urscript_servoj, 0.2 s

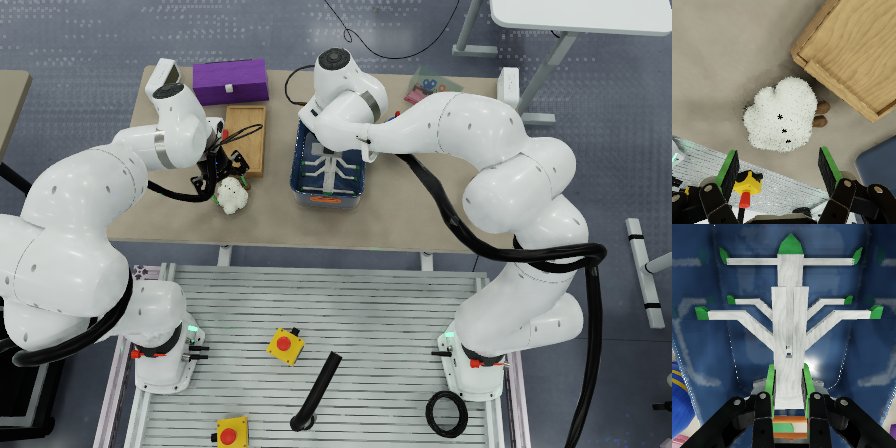R joints 8 24 34 -103 -16 123 -126, 510 -13 82, 1 1 -100, 6 100 1, 30. L joints 5 -16 -20 -149 -24 122 -36, 353 260 65, -20 -18 -96, 63 -77 2, 85. Camera -184 -23 1149, 39 0 -92, 3 -100 2
servoj([0.1429, 0.4168, 0.5893, -1.8034, -0.2837, 2.1553, -2.2057]) # right
rq_move(170) # right
servoj([0.0923, -0.2827, -0.3412, -2.5919, -0.4151, 2.1299, -0.6251]) # left
rq_move(11) # left

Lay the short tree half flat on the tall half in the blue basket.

servoj([0.1429, 0.4168, 0.5893, -1.8034, -0.2837, 2.1549, -2.2066]) # right
rq_move(254) # right
servoj([0.0963, -0.2693, -0.3555, -2.5821, -0.3892, 2.1307, -0.6576]) # left
rq_move(12) # left
